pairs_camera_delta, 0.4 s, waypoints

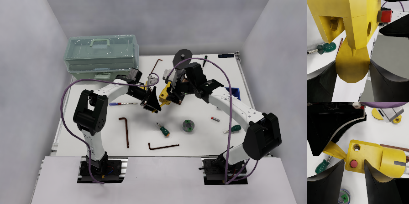R 72 -33 884, -77 7 63, 30 -84 45, 34. L 22 37 906, 89 41 18, 29 -22 -93, 53. Camera 946, -2 -50 -87

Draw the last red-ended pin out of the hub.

R: position x=+0 y=+0 z=+0 grip=-34 | L: position x=+1 y=-5 z=-4 rotation rx=+1.5 ry=+0.5 rz=-0.3 grip=-41
